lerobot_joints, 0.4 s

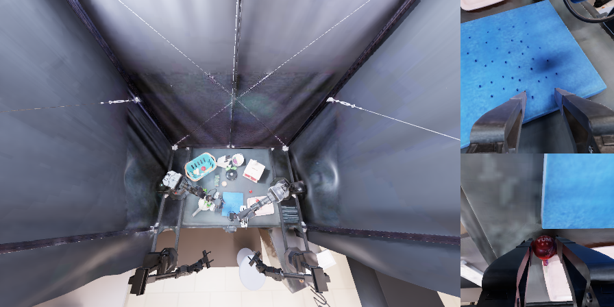R joints 30 31 -3 6 75 28, -234 -128 17, 2 -27 -96, 100 1 2, 22. L joints -20 12 52 -1 -30 1, -149 63 32, -28 -77 -57, -94 35 -1, 32. Camera -252 44 1246, 44 -3 -90, 0 -100 3
{"right_j1.pos": 29.7, "right_j2.pos": 30.5, "right_j3.pos": -2.6, "right_j4.pos": 6.4, "right_j5.pos": 75.4, "right_j6.pos": 27.9, "right_grip.pos": 36, "left_j1.pos": -20.2, "left_j2.pos": 12.2, "left_j3.pos": 51.9, "left_j4.pos": -0.9, "left_j5.pos": -29.9, "left_j6.pos": 0.9, "left_grip.pos": 51}

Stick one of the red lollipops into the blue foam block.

{"right_j1.pos": 28.2, "right_j2.pos": 20.3, "right_j3.pos": 4.0, "right_j4.pos": 5.4, "right_j5.pos": 65.1, "right_j6.pos": 24.9, "right_grip.pos": 12, "left_j1.pos": -20.1, "left_j2.pos": 12.4, "left_j3.pos": 51.7, "left_j4.pos": -1.1, "left_j5.pos": -28.8, "left_j6.pos": 0.6, "left_grip.pos": 50}
